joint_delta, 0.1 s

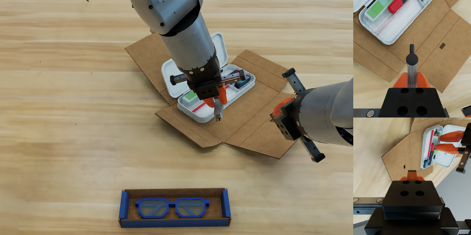R joints 65 98 -61 27 -37 -71, 290 -130 161, 68 7 -73, 57 58 59, 17. L joints -47 131 -117 53 -5 -52, 370 -36 113, 19 -35 -92, 1 -93 36, 14. Camera -62 19 521, 69 4 -72, 4 -100 -1

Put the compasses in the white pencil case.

R521509517473475520483 L490533433539496460486
